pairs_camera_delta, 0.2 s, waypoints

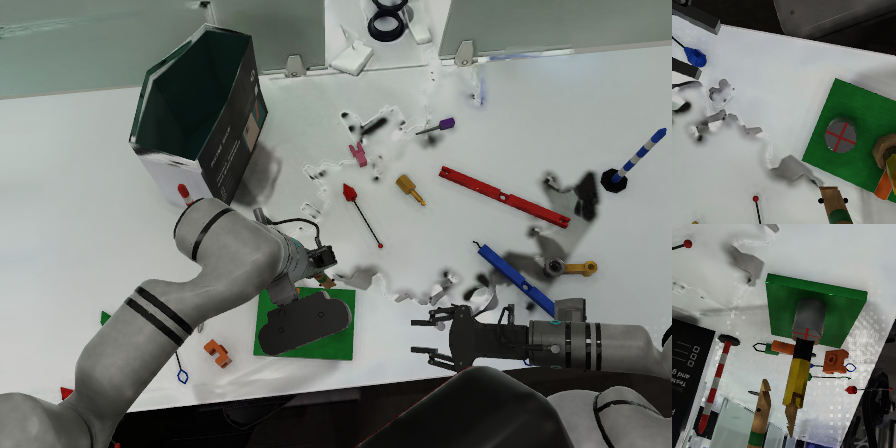R 116 150 822, -94 1 34, -4 99 -13, 30. L -31 62 843, 21 15 97, -92 37 14, 11. Camera 1017, 0 -36 -93

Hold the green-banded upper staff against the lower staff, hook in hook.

R: position x=-1 y=+0 z=-1 rotation rx=+0.0 ry=+0.2 rz=-0.1 grip=+1 | L: position x=-29 y=-15 z=-21 rotation rx=+4.4 ry=-6.7 rz=+20.3 grip=-11
